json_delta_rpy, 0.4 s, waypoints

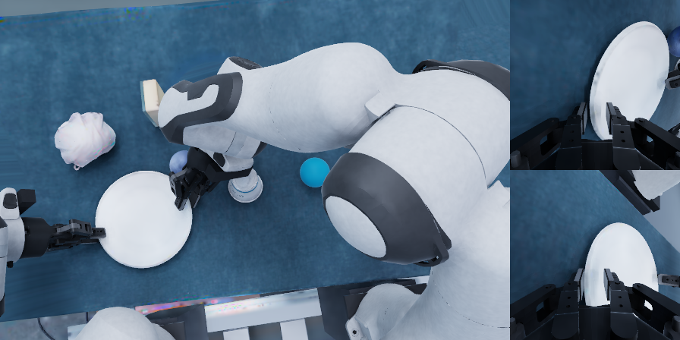R 302 126 33, -53 48 -70, -16 75 64, 24. L 259 328 30, -1 -65 -76, 15 -75 64, 24. Camera 125 10 994, 22 -3 -97, -15 -99 0

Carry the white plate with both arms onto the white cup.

{"right": {"position": {"x": -0.1, "y": -0.1, "z": -1.9}, "rotation": {"roll": 0.0, "pitch": 0.1, "yaw": 0.1}, "grip": 0.00}, "left": {"position": {"x": -1.0, "y": 0.2, "z": 0.2}, "rotation": {"roll": 0.0, "pitch": -0.1, "yaw": 0.0}, "grip": 0.00}}
